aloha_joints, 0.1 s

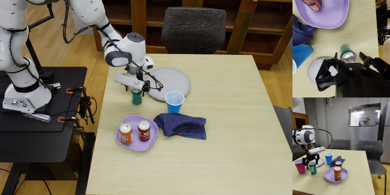R joints 0 26 6 -136 -9 160 -57, 484 63 75, -3 0 -100, -93 36 3, 88. Camera 542 -783 1003, 0 66 -75, 100 0 0
[-0.009, 0.446, 0.107, -2.379, -0.153, 2.787, -0.988, 1.00]

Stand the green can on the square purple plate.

[0.005, 0.443, 0.099, -2.385, -0.162, 2.816, -0.974, 0.55]
